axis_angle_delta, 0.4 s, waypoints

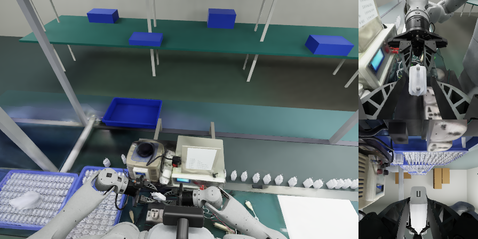R 241 106 244, 0 97 -25, -100 0 0, 23. L 243 131 274, 1 -87 -50, -100 -1 0, 45. Camera -110 6 1178, 70 4 -71, 8 -100 2

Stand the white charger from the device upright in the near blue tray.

right position: 0.1 0.0 0.0; rotation: -0.40 0.68 -0.61 0.1; gripper: 0.0
left position: -0.2 -0.3 -0.1; rotation: -0.10 0.05 -0.99 0.6; gripper: 0.0
